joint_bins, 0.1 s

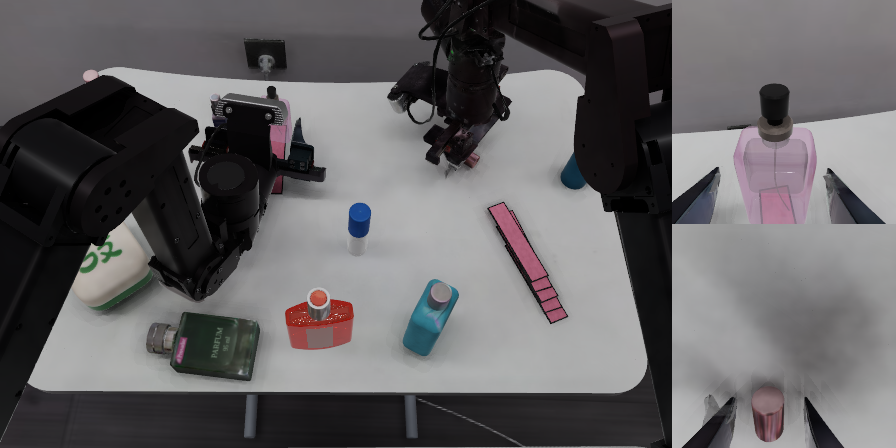R joints 18 148 118 -66 5 -35, 447 -182 18, -8 -11 -99, 79 -62 0, 41. L joints -32 148 57 83 -20 -2, 477 71 40, 96 -20 -18, -20 -98 0, 65. Camera -5 -5 691, 45 -1 -89, 0 -100 1

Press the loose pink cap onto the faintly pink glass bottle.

128 128 129 128 128 128 124 128 128 129 127 130 127 188
